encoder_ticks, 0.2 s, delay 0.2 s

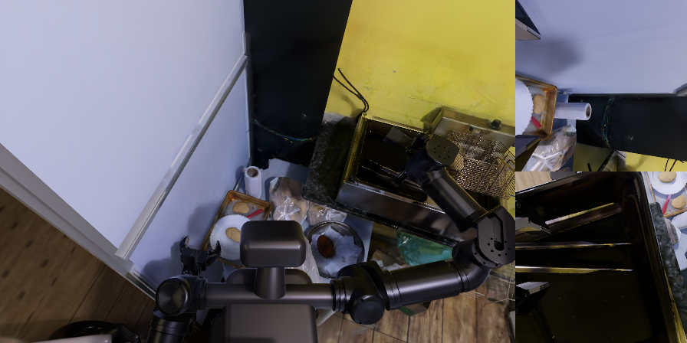R joints 42 -103 -54 -107 -18 67 85, 421 -467 487, 13 8 -99, 77 -64 5, 62. L joints 70 13 7 -151 9 3 -2, 261 228 310, 96 -15 -23, -16 -99 -2, 107. Camera -170 27 1415, 55 0 -84, 1 -100 0
2522,874,1431,828,1843,2812,3012,62,2847,2192,2128,327,2155,2084,2031,107

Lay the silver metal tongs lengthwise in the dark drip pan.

2537,882,1430,823,1832,2810,2993,37,2847,2192,2128,327,2155,2084,2031,107
